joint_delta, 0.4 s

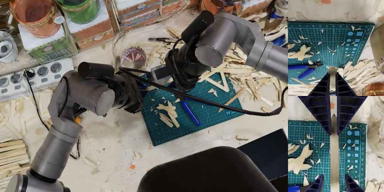R joints -52 -50 51 -91 -82 68 -144, 377 -110 76, -4 46 -89, 100 9 0, 31. L joints -41 21 -33 -89 55 77 -50, 372 -42 76, 4 -49 -87, 100 9 0, 10. Camera 152 31 1119, 19 -6 -98, -30 -95 0

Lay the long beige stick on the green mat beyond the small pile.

R553414489372545481670501 L504491488526485484512490
